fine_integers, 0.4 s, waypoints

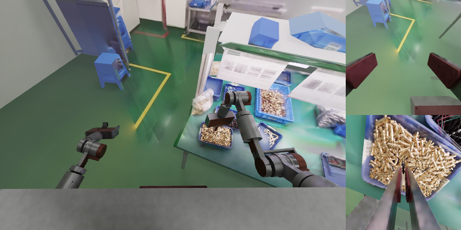R 536 -273 71, 0 0 -100, 15 -99 0, 5. L 549 406 78, 73 -1 -68, 0 -100 2, 84. Base. Camera 62 2 886, 59 0 -81, 0 -100 0
53574,-27319,7123,-31289,-2415,3,494,54899,40563,7758,28632,179,12430,8400,0,0,0

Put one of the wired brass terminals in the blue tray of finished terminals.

53676,-28057,8282,-31297,-2472,46,128,54885,40522,7758,28622,173,12427,8400,-2,-3,3
